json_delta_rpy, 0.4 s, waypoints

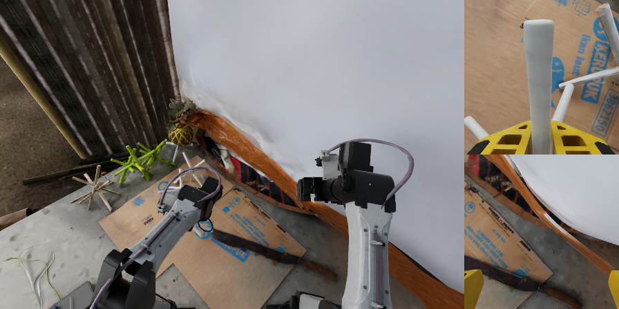R 278 -260 318, 49 -3 -87, -2 -100 2, 94. L 285 175 150, 31 50 -81, 93 -32 15, 10. Camera -57 23 887, 64 -4 -77, -3 -100 3

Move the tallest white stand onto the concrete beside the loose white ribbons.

{"right": {"position": {"x": 0.0, "y": 0.0, "z": 0.1}, "rotation": {"roll": 0.0, "pitch": -0.1, "yaw": 0.0}}, "left": {"position": {"x": -32.3, "y": 174.5, "z": 3.9}, "rotation": {"roll": 1.6, "pitch": 2.1, "yaw": -13.2}, "grip": 0.00}}
